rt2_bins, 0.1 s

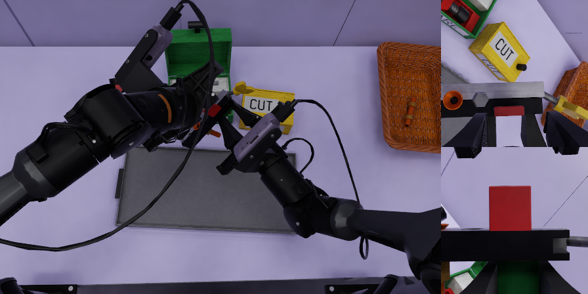R 327 -43 242, 81 59 -5, 49 -63 60, 26. L 300 1 311, 47 -41 -78, 47 -63 62, 39. Camera -4 -6 855, 39 -4 -92, -1 -100 4

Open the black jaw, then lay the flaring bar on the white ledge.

0 128 128 128 128 128 128 253 129 127 126 128 128 128 153
